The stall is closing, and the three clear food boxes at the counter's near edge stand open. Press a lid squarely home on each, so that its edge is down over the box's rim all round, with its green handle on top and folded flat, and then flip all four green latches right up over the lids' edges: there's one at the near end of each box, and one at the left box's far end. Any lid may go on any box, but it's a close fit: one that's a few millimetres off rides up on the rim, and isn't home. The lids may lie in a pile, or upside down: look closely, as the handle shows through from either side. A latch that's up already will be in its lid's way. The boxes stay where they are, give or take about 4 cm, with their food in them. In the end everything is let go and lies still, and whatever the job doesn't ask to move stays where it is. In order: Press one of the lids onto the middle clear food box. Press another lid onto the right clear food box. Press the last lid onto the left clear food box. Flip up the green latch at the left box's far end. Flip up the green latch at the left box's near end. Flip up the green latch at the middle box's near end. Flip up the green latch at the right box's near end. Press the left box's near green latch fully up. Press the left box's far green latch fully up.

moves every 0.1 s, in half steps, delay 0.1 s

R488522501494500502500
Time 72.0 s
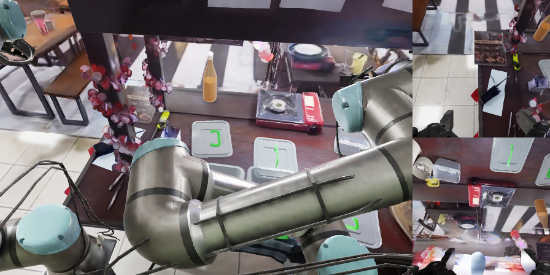C544 R601589397511553584401506510087 L371593425507588547599499487087

R478544502490500501500
R458582505480498501500
R444612507474498503500
R430638508468496502500
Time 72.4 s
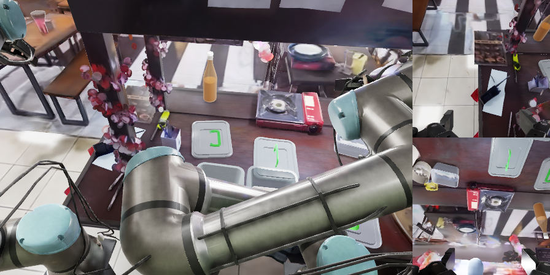C544 R598594397511557582401505509087 L371593425507588547599499487087

R422652508464496503500
R415662508461498502500
R413666509461498502500
R411668509461498502500
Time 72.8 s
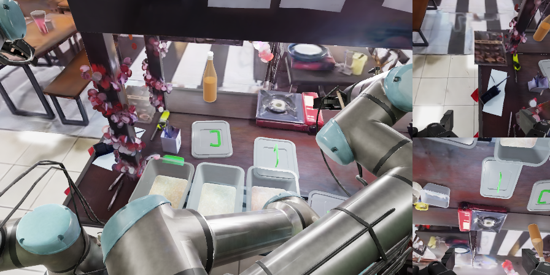C544 R589611398508569572400505507087 L371593425507588547599499487087

R409670510459498503500
R409668514459496503500
R406668519459496503500
R403664532459496501500
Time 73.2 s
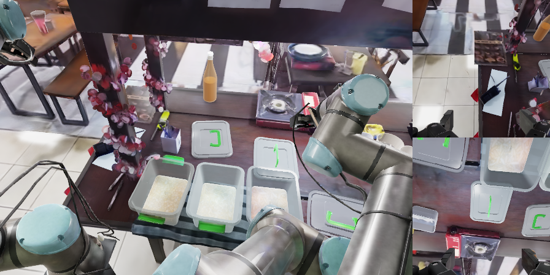C544 R579632400506580560400504505087 L371593425507588547599499487087

R400658543459496501500
R399648562461496502500
R397638579463496502500
R398620600467496501500
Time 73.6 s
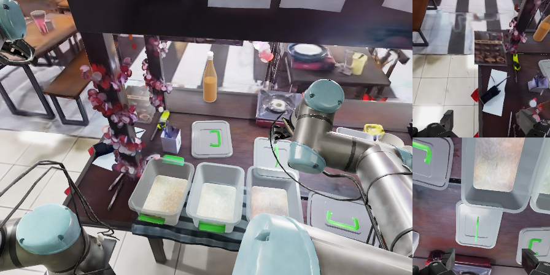C544 R567651404504589545400504502087 L371593425507588547599499487087

R398610614467496501500
R400594630471498501500
R401582642473498501500
R403572650475498500500
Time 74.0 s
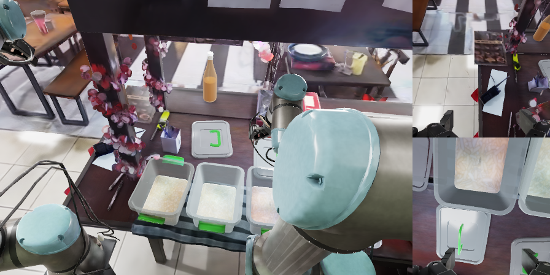C544 R555664417503595532400503500087 L371593425507588547599499487087

R405566656476498502500
R405562658478498502500
R405560658478498502500
R408558659478498502500
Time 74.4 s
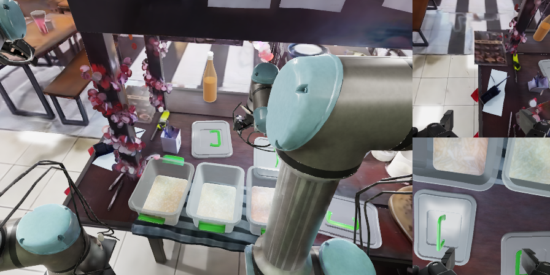C544 R544672436502597522400502499087 L371593425507588547599499487087

R408558659478498502500
R408556659478498502500
R408556659478498502500
R409556655478498502500
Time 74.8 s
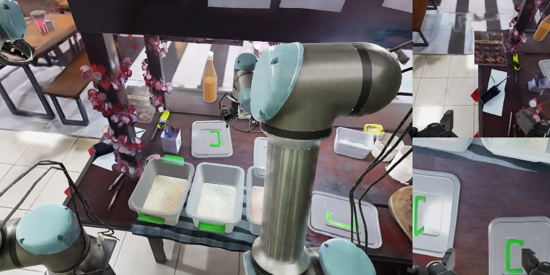C544 R533679455501599513400501498087 L371593425507588547599499487087

R410554652478498502500
R420550635480498501500
R430544618482498501500
R449532582488498501500
